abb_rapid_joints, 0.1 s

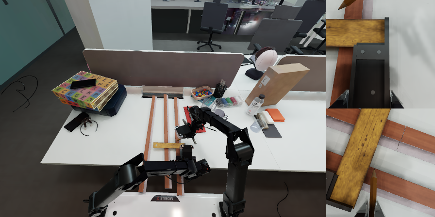R joints 17 117 90 -59 -27 -93, 358 -112 62, -11 45 -89, 94 34 6, 6. L joints -74 129 93 -38 -43 -66, 243 -113 31, 68 1 -73, 0 -100 -2, 38. Camera -59 14 813, 66 0 -76, 2 -100 2
T_ROB_R: MoveAbsJ [17.1,116.9,89.9,-59.0,-27.1,-93.1], vmax, fine, tool0;
T_ROB_R: g_MoveTo 6.3;
T_ROB_L: MoveAbsJ [-73.6,128.5,92.6,-38.3,-42.8,-66.1], vmax, fine, tool0;
T_ROB_L: g_MoveTo 38.1;

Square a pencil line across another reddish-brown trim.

T_ROB_R: MoveAbsJ [17.3,117.3,89.1,-57.8,-27.1,-92.4], vmax, fine, tool0;
T_ROB_R: g_MoveTo 0.0;
T_ROB_L: MoveAbsJ [-73.4,128.6,91.8,-37.1,-41.0,-65.7], vmax, fine, tool0;
T_ROB_L: g_MoveTo 17.5;
